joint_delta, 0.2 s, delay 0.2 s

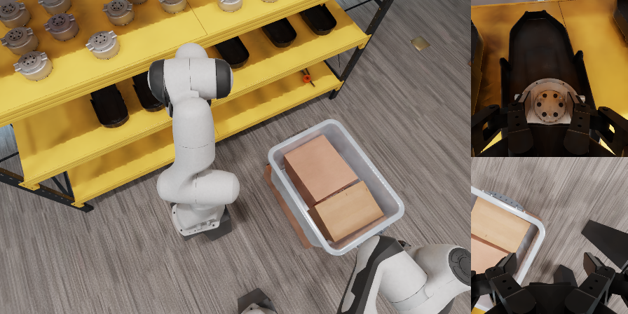R joints 17 -26 -9 -146 -4 120 26, 397 -198 280, 0 1 -100, -87 -50 -1, 85. L joints 61 29 9 -138 -13 208 -46, 171 848 84, 9 66 -75, 99 -14 -1, 47. Camera 4 -4 1167, 16 33 -93, 90 -44 0

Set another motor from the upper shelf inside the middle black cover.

L506472495472513497500499
